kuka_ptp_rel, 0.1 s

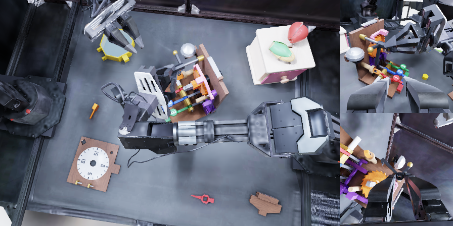R joints 8 45 -37 -62 110 -4, 110 14 187, 88 -29 -37, 45 28 85, 15. L joints 56 4 27 -70 78 110, 158 115 204, -54 -75 -38, -83 53 14, 17. Camera -128 -18 718, 23 4 -97, 13 -99 -1

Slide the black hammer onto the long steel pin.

R: PTP_REL {A1 -0.08, A2 -0.40, A3 0.73, A4 0.08, A5 -0.19, A6 0.29}
R: GRIP(0.0)
L: GRIP(18.2)
